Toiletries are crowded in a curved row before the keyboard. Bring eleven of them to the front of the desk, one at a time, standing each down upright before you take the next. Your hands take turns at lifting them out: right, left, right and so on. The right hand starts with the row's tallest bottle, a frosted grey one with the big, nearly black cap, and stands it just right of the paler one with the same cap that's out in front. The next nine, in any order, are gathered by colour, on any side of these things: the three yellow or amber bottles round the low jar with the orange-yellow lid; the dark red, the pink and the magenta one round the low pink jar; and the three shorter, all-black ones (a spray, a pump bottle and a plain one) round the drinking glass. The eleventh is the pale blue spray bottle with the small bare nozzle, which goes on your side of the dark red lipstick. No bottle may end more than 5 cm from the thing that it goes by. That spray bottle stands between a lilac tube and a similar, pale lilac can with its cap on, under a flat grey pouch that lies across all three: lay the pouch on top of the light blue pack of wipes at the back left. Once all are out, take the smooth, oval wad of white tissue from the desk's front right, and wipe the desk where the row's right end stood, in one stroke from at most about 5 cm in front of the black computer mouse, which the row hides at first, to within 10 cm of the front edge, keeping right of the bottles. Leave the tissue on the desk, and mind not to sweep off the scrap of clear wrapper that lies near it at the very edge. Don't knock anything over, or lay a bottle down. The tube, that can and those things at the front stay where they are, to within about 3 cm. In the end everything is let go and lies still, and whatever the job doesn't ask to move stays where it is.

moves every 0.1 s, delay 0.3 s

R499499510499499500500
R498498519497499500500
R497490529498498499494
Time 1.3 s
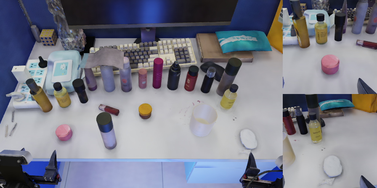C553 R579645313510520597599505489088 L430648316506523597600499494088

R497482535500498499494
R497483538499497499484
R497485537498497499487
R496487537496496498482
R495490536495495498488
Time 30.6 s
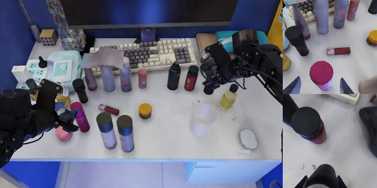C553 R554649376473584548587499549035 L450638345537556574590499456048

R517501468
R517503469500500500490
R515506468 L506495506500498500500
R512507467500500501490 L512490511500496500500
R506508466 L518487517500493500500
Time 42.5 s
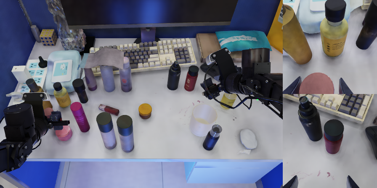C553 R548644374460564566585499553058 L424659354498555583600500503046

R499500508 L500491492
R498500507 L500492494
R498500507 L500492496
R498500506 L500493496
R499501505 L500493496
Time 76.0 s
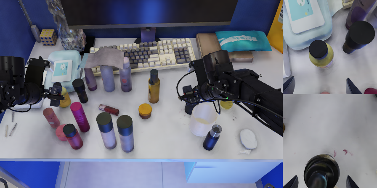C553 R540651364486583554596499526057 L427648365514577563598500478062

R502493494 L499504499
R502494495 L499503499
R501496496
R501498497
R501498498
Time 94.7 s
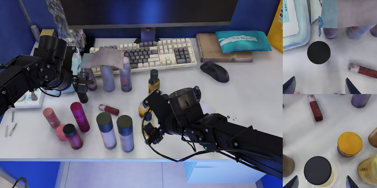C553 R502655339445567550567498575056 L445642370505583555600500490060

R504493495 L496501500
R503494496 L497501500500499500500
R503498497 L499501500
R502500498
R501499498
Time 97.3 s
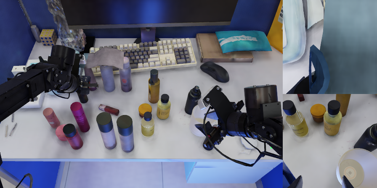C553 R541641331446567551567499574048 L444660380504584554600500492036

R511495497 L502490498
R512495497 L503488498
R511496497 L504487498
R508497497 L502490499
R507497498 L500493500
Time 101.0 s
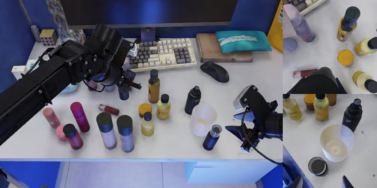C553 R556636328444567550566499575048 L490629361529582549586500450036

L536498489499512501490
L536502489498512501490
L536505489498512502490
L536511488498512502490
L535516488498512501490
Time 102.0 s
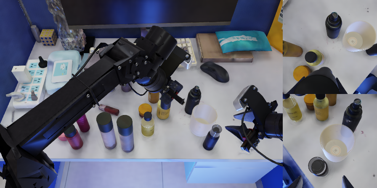C553 R556636328444567550566499575048 L523630350542583536564500423036

L522536495500510499490
L518535496500508499490
L515532498500507499490
L510521499500505500490
L507519499500504500490
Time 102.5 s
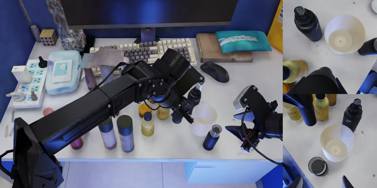C553 R556636328444567550566499575048 L532646346547584529553500415036

L506519499500503500490
L505518498
L504516498
L504515499
L504514499
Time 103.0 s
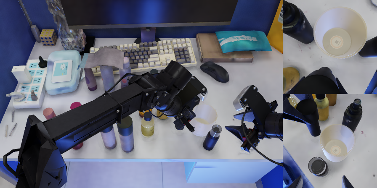C553 R556636328444567550566499575048 L534653346547584528550500414036

L503513499
L503513498
L503513499
L502514499
L502511498
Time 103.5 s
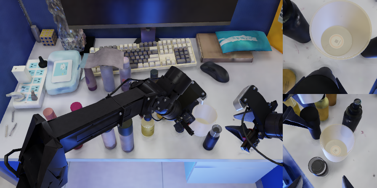C553 R556636328444567550566499575048 L534657346548583528550500414036

L502508498
L502506499
L502506499499502500518
L502506498499502500518
L501505499499501500515
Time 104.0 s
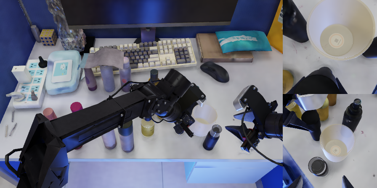C553 R556636328444567550566499575048 L534659346548583528550500413037

L500503500
L499503499
L499502499
hold
hold
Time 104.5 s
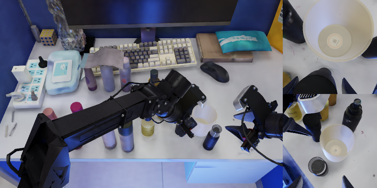C553 R556636328444567550566499575048 L535660345548583527549499413053

hold
L495491498
L491482495
L485472494500497498500
L483466495501495496500
L480469502499489493500
L478475507497484490500
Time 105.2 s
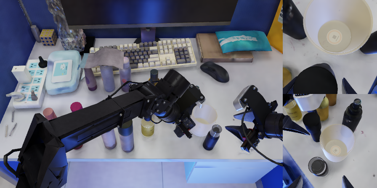C553 R556636328444567550566499575048 L532656344548584526549499413053

L479481512497481488500
L481482515498480486500
L484484516498480485492
L484485517498481485492
L485485517498481485489
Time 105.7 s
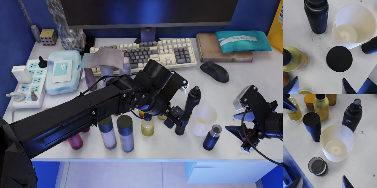C553 R556636328444567550566499575048 L522646347552578535567489427053

L485485516498481484493
L485486515498481484490
L485486515499482484493
L485486515499482484494
L484486516499482483500
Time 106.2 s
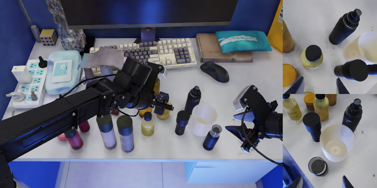C553 R556636328444567550566499575048 L514642355555569547581470450037

L483486516499481483500
L483486516500481483500
L483486515500482483500
L482486515500483482500
L481485514501483482500
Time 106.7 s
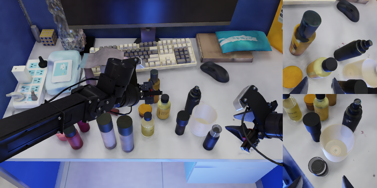C553 R556636328444567550566499575048 L507638361555558560582449474031

L481485514501483482500
L480485514501483481500
L479486513501483481500
L478486513502484481500
L478485512502484481500
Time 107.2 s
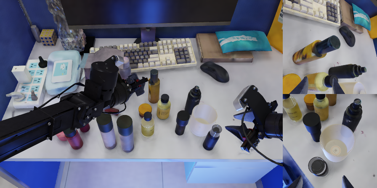C553 R556636328444567550566499575048 L498635367553546572570428495031

L476484512503485480500
L475484511503485480500
L474484511504486479500
L473484511504486479500
L482487508503491486500
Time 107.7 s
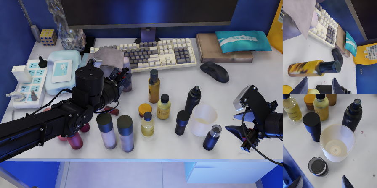C553 R556636328444567550566499575048 L487632372546532583547412509031

L484487506503492489500
L484488505503493489500
L484490505503493490500
L486490504503495491500
L487490504503495493500
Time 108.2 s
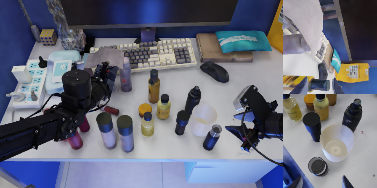C553 R556636328444567550566499575048 L479629375539522589526404512031

L489490503503496494500
L492491502503497495500
L491492502503497495500
L491492502503497495500
L491491503502497495500
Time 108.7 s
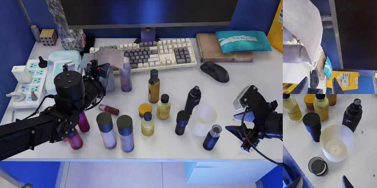C553 R556636328444567550566499575048 L473627377535517592516402512031

L494492502502498496500
L497493501502499497500
L499493500
L499494500
L499494500
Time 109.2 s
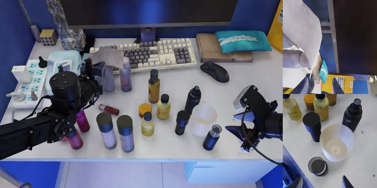C553 R556636328444567550566499575048 L470626378533515593511401512031

L499494500
L499495500
L499498500
hold
hold
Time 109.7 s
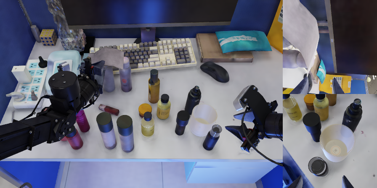C553 R556636328444567550566499575048 L470625378533513593510401510031

hold
L500508505
L501516510
L503521516
L504519519
L507510521
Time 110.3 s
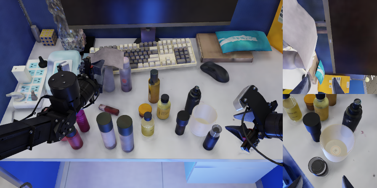C553 R556636328444567550566499575048 L470629380532513594510401510031

L508505521
L506502513
L504503509
L504504510
L504504507499500501469
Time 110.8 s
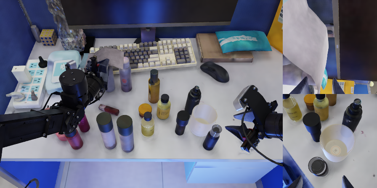C553 R556636328444567550566499575048 L472632388532512594510401510031

L503505502498500501469
L502504501499500501483
L501508500
L500508500
L501508500
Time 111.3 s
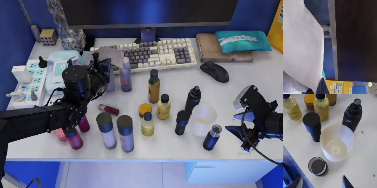C553 R556636328444567550566499575048 L473631390532510594509401508004

L501508500
L501507500
L501507499
L500506499
L500500499
L500494500
L497491500
L495487500
L495488501
L497490501
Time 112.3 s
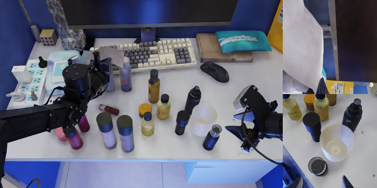C553 R556636328444567550566499575048 L473631390532513594510401510004

L498490500
L498490500
L498490500
L498490500
L499491500
L500491500
L500492500
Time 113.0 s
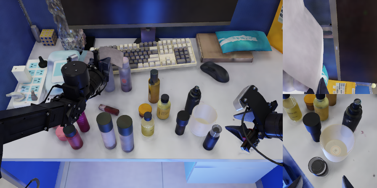C553 R556636328444567550566499575048 L472630390532515593511401512004

L501493500
L501495501
L501497500
L501498500
hold
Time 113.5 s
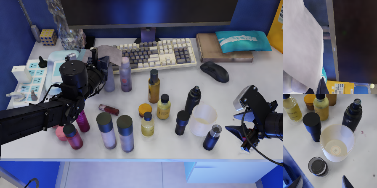C553 R556636328444566550566499575048 L472629390532514594511401511004

hold
hold
R491499504500501500500 L491499505498498499497
R481498508501502501500 L481499510496496499497
R473497514503504502500 L471500514494493498497
R470497517503507502500 L465502515492490498497
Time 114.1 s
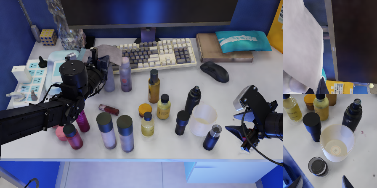C553 R554636328444566550566500575048 L471628391531514594510401511004

R468496519503508503500 L464504516490489497497
R469496520503509503500 L464505516489488496497
R470497520503509503500 L463508517489486495497
R470496520504510503500 L462513516488485495497
R469495520505510504500 L463517516487485494497
